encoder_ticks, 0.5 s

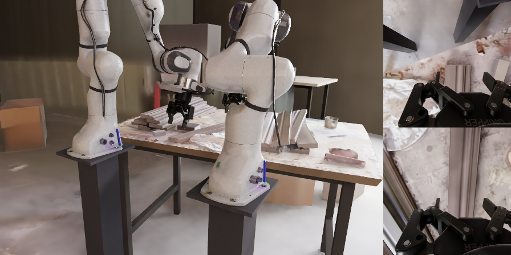R joints 9 47 20 -83 -10 121 42, 617 4 62, -15 4 -99, 22 97 0, 88. L joints -17 -3 -19 -158 -11 138 -15, 240 108 68, -30 8 -95, 23 97 1, 88. Camera -807 -624 425, 82 51 -27, 53 -85 1
2154,2578,2273,1098,1933,3425,2525,88,1850,2012,1831,252,1924,3618,1880,88

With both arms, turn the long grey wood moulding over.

2165,2619,2268,1142,1941,3414,2537,88,1857,2073,1837,268,1949,3651,1883,88
